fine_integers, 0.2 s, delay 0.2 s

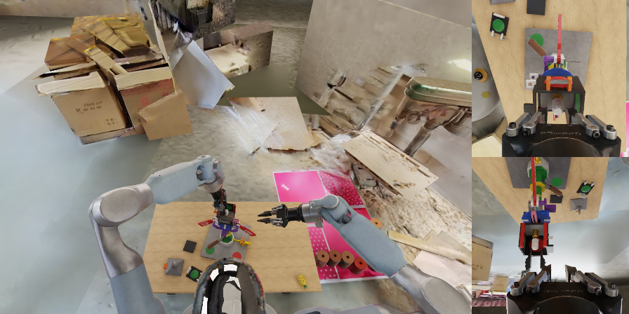R 416 -126 780, 16 85 -50, -98 19 2, 22. L 498 20 698, -6 -25 -97, 98 -19 -1, 27. Camera -59 1 1676, 68 -3 -74, -1 -100 2
41558,-12643,78043,-14009,17159,8226,2176,49842,2044,69752,22949,18904,-3068,2748

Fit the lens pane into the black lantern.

41544,-12645,78019,-14009,17162,8226,2239,49427,5646,73925,20488,21224,-2630,8237
